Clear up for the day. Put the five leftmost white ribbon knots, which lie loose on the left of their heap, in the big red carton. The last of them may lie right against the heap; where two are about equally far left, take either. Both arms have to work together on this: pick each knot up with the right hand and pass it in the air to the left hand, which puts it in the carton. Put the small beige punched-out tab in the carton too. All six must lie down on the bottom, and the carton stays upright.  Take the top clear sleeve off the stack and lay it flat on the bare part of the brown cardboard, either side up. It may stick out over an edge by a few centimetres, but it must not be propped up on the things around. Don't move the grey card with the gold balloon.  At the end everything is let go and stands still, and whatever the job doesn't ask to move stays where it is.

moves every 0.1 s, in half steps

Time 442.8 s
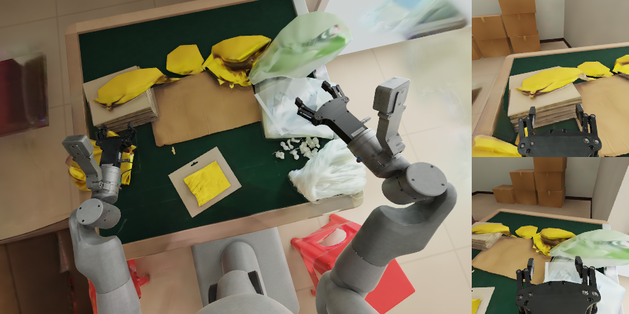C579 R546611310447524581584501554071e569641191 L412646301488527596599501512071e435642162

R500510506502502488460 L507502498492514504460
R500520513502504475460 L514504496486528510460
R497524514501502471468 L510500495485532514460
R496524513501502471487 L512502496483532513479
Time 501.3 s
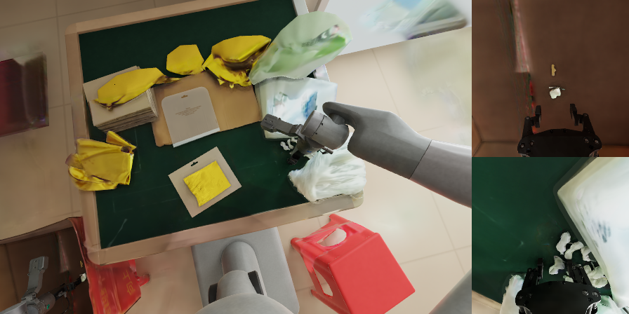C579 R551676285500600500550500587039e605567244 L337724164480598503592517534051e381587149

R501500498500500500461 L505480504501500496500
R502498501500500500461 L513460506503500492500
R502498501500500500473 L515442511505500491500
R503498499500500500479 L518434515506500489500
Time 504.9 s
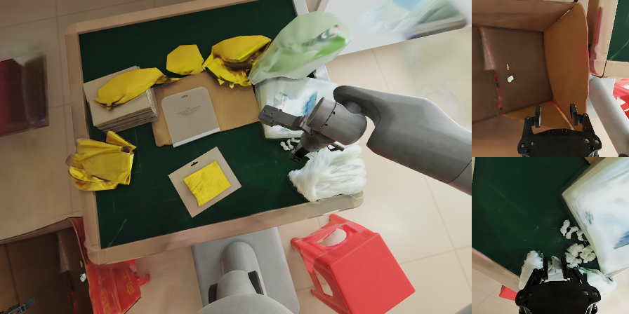C579 R548655283500600500550500587022e606554240 L358655176521595522590472534051e394544125

R478490484501496511490 L518498510503500491519
R458482469501490522490 L537494523506500483519
R447478461501486528490 L542496531506500481513
R446478461501486528490 L546496534506500481500
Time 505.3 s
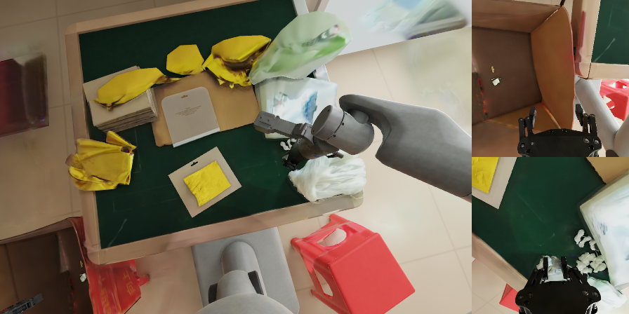C579 R539652277485599500543506590022e610555236 L365654180532592525586461533070e393545126

R444480460501486528490 L547496535507502479500
R443482462501486528490 L548496533507502479500
R442484464501486528490 L546496532506500481500
R440486465501484528490e518528485 L546494532506500481500
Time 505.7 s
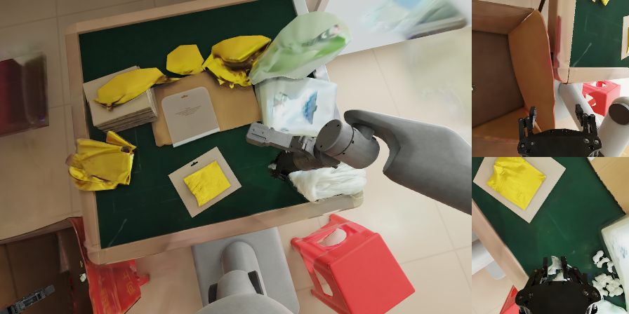C579 R527648270465594499531513594022e614557232 L375653187544585529580448530070e391547127

R440490465502484526490e514530490 L548494533509502480500
R439494461499486527490 L547496535509502480500
R439496463499486527490 L547496535507500479500
R440496465499486527490 L548496533507500479500
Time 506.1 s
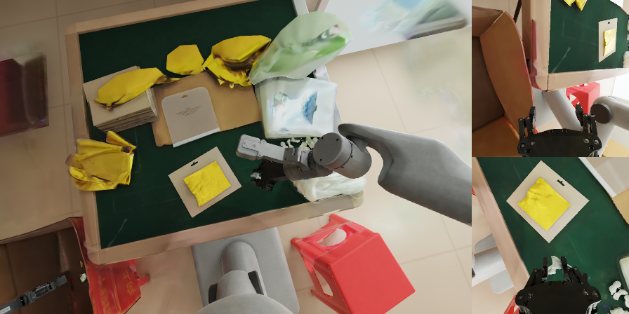C579 R516647264450586496519516597022e615561231 L383652193555577532572437527070e389550129

R439498467500486525490 L548494533507502479500
R437500467500486525490 L549496531507502479500
R437502467500484525490 L548496533506500481500
R439504469500484525490e486524523 L546496532506500481500
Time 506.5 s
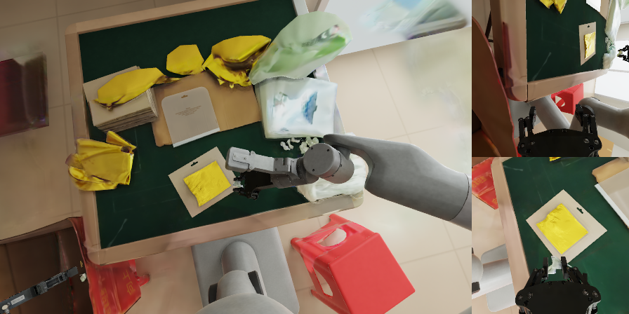C579 R501645257433573489504518598022e613563235 L394650200567565536561425523070e387555131

R438504471500486525490e484530524 L548494533507502479500
R437506468499486527490 L548494533507502479500
R437506468500486525490 L546496532507500479500
R439506469500486525490 L549496531507500479500
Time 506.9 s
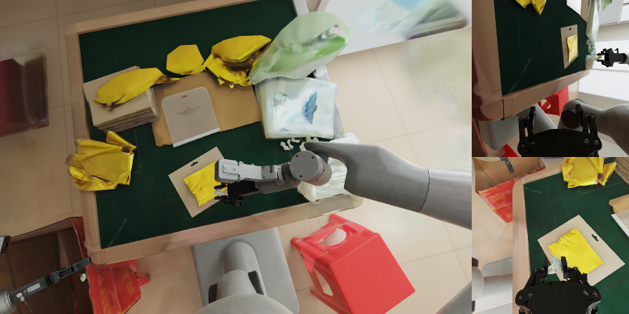C579 R489645252423561483492517598022e609568240 L402649206575554538551416519070e385559133

R436504470500486525490 L549496531506502481500
R436506470500486525490 L549494531506502481500
R436506470502486526490 L548494533507500479500
R438506471500486525490e460552527 L548494533507500479500
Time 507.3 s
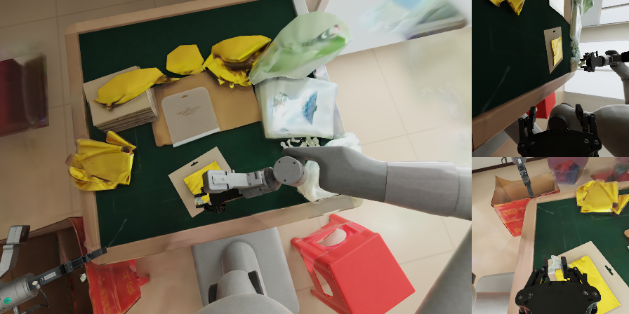C579 R474645246414543474477512597022e599575248 L413647213582540541537408514070e383565137

R436504470500486525490e456558523 L549496531507502479500
R436504470499486527490 L549496531507502479500
R437504468499486527490 L547496530507500479500
R436504470500486525490 L547496530507500479500
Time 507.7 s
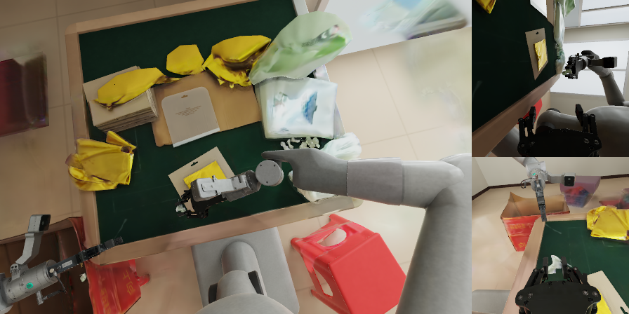C579 R461645241410526466466505594022e589585252 L423646220587525542523403509070e381571141

R434504470500486525490 L547496530506502481500
R438504471500486525490 L547498528506502481500
R462504481499492515490e465544499 L530500518504500489500
R467504485e478530497 L525502513502500494500
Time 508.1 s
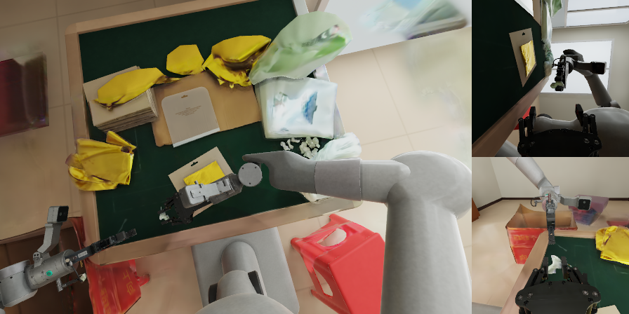C579 R451645236410514459458500591022e579594254 L430645224590514542513401506070e380577145

R465502484 L525500513
R464500482 L529500514
R474500489 L522500511
R480500491 L518498510
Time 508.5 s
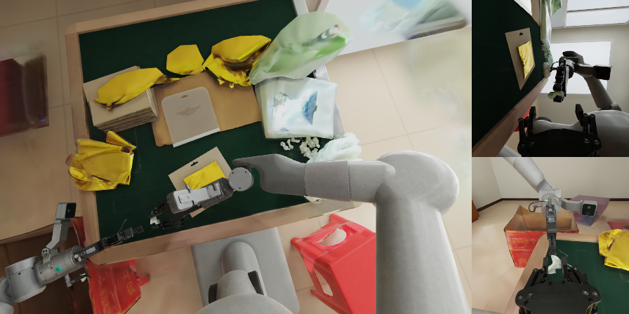C579 R445645233410514459458500591022e575596255 L435645227590514542512401506070e380578146

R482502492 L514498509
R484502492 L512498508
R487502496 L510498508
R487500496 L511498506
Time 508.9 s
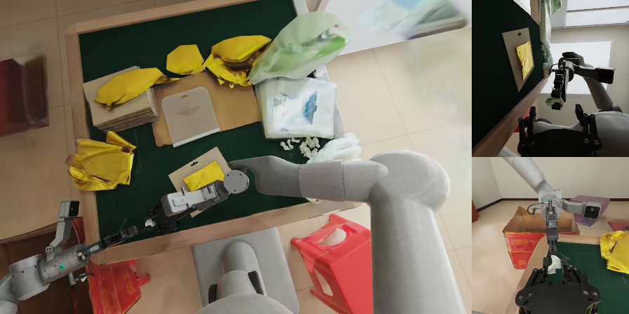C579 R442645232410514459458500591022e572597255 L437645228590514542512401506070e380579146

R487500496 L511500506
R487500496 L511500506
R492502497 L507500504
R496502499 L503498503
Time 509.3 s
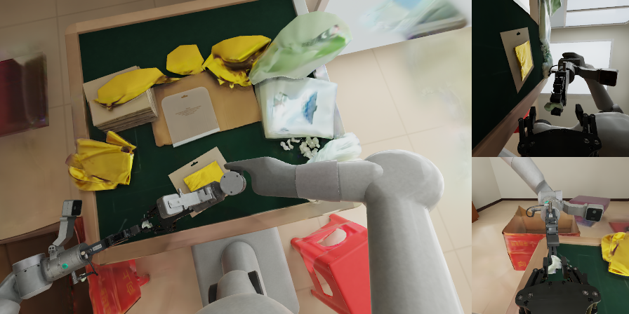C579 R441645231410514458458500591022e571597255 L438645228590514542512401506070e380579146

hold
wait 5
L507508504
L514514509499500497500
L520510509499500497483
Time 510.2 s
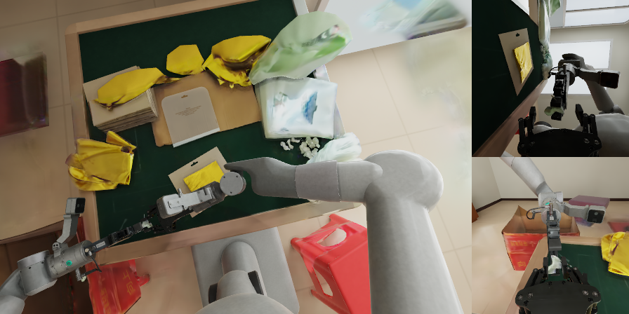C579 R440645231410514459458500591022e571598255 L440646230590513542512401505068e380580147

L523506508498500499483
L514502503500502500460
L504500499500502500460
L500500500500500500460
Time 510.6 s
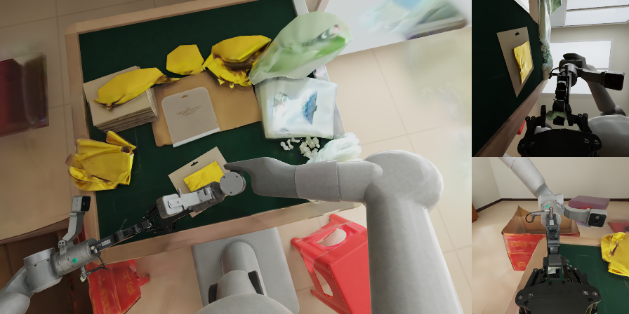C579 R440645231410513459458500591022e570598255 L443647231590513541512401505034e380581148

L500500500500500500467
L500500500500500500467
L500500500500500500467
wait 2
R500500500500500500518
R500500500500500500518
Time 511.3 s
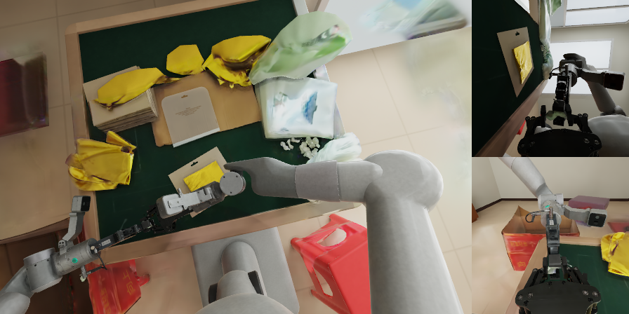C579 R440645231410514459458500591029e570598255 L443647231590513541512401505034e380581148

R500500500500500500515
hold
hold
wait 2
R522500511 L478500489
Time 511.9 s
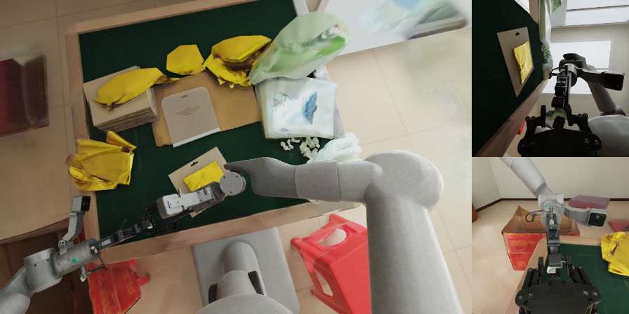C579 R441645231410514459458500591038e571597255 L442646230590513541512401505034e380581148

R542500520 L456500479
R558502530504498495519 L439508469496498507490
R559500532508496490519 L439510463494498511490
R559500539513494485513 L439508456494498517490
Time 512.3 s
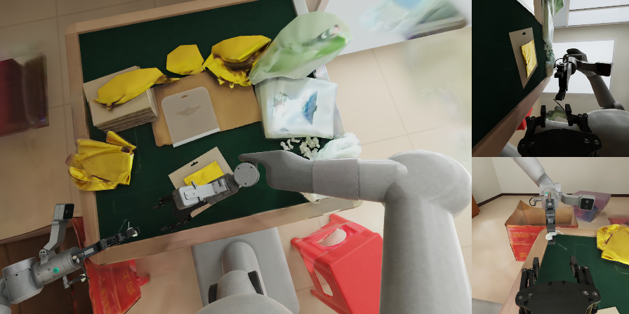C579 R452646236412519458457499590055e579593254 L431646224589518542516402506034e380576145

R559500539516494484500e546468494 L440510453491498520490
R561498539516494482500e546470490 L442508451491498522490
R558496540515496482500 L444506454493500521490
R556496540515494482500 L444506454493500521490
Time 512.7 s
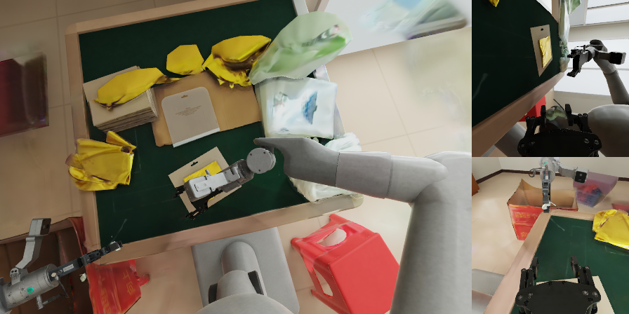C579 R462647243416534457453496588057e586587253 L422648216586531541529405511034e381569140

R558498540515494482500 L441506455492498523490
R558500540515494482500 L439506455492498523490
R558500540516494482500 L442506453493498521490
R559498539516494482500e530478487 L441504455493498521490
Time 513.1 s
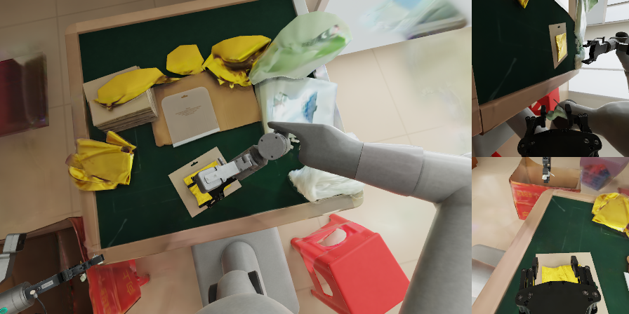C579 R476648251425551458447493585057e592579252 L409649206579547539544412516034e384560134

R559498539515494482500e528482484 L440506453492498523490
R556496540514496484500 L440506453492498523490
R558498540515496482500 L440506453492498523490
R560498541515494482500 L440506453493498521490e512466496
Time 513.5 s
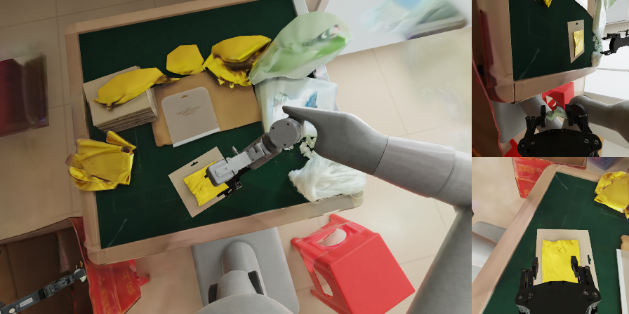C579 R488648259435564460443492582057e597575250 L397650197571560538557420520034e387554131

R559500539515494482500 L440508453491498520490e511468497
R558500540516496482500 L441508449491500522490
R558500540516494482500 L440506451492500523490
R559498539515494482500e514490490 L440508453492498523490
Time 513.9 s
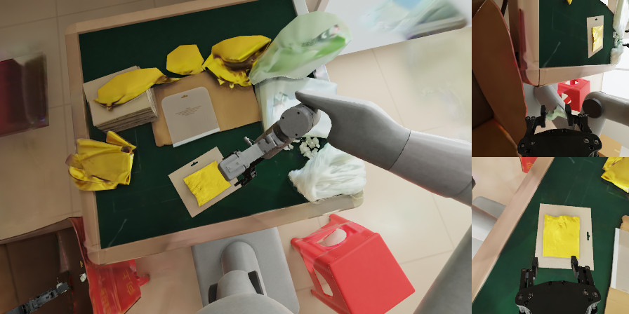C579 R500649266446577465438491578057e599570248 L386651188561572535568431524034e389548130

R558498540515496482500e511492491 L440510451491498522490
R556498540515496482500 L441512449491498522490
R559500539515494482500 L440516451492498525490
R559500539515494482500 L442522451492498525490
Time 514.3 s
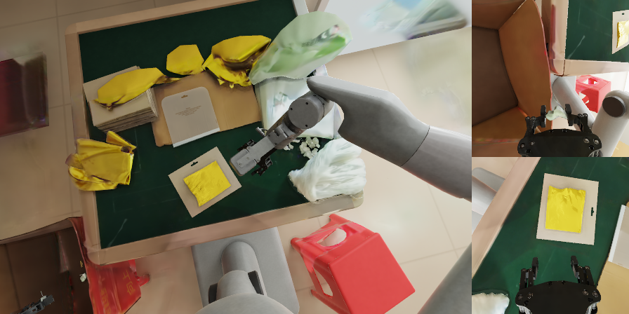C579 R510650273457585471434492575057e601568247 L376653180549581532577442528034e391545129

R561500539515496482500 L444524452490498524490
R559504539515496480500 L446530453489498526490
R559510539515494480500 L448532453491498527490
R558516534515494480500 L453538457492500525490
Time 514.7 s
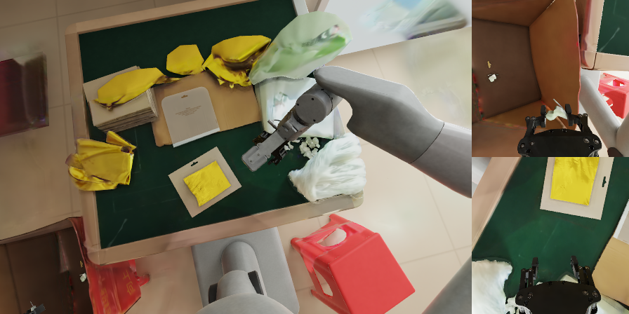C579 R524652282472594481430494571057e602566246 L363660171531591527586461532034e392544128

R556520533515494480500 L457544458491500522490
R556526529515494480500 L461550464492500518490
R552532528515494480500 L463554465492500516490
R549538525515494482500e492488506 L466558468491500514490
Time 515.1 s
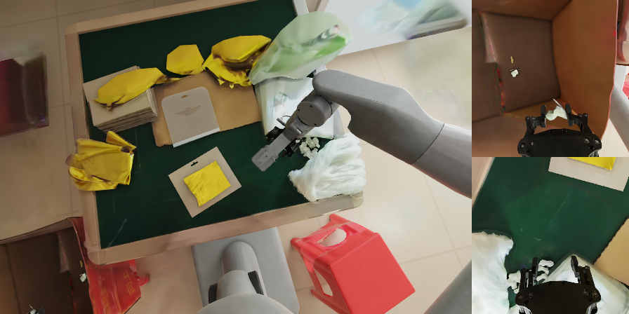C579 R535658288487599491426496567057e602565246 L355670164518596522591475534034e390547129

R546542521513494481500e489488507 L470560469491500514490
R542542518513494481500 L475564475494500513490
R536544518512496483500 L478566476492500512490
R521528507508496490500 L484568478492500512490
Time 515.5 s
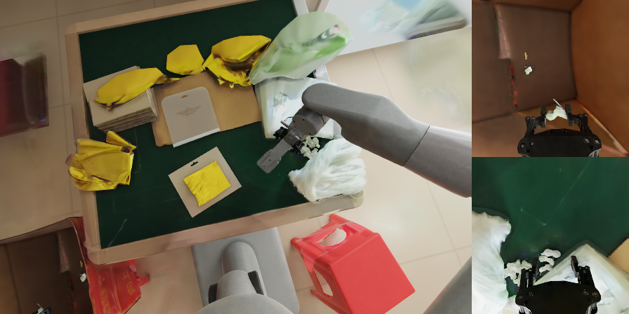C579 R543666293499600500423500564057e600564247 L350683160509598517593486535034e387554132

R507510498 L485570480494500511490
L489572482492500510490
L490572484492500510490
Re492484504 L492572485494500511490
